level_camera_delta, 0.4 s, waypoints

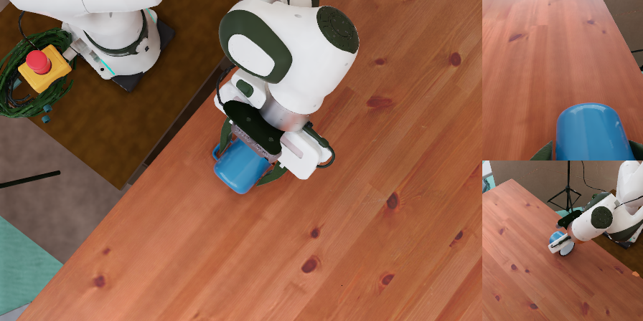R 1 894 106, -36 84 -40, -75 0 66, 84. Camera 938, 0 99 13, 100 0 0

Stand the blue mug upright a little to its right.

R500500499500500500460
